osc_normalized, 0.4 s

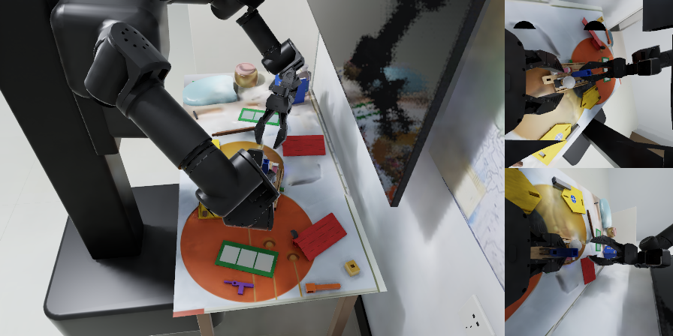R 321 3 88, 26 83 -50, 95 -30 1, 22. L 340 112 120, -35 -59 -73, -86 50 0, 56. Camera 194 -895 1032, 7 70 -71, 100 -9 0

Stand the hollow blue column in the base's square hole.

[-0.001, -0.001, -0.027, 0.000, 0.000, 0.000, 1.00, 0.000, 0.000, 0.000, 0.000, 0.000, 0.000, -0.05]
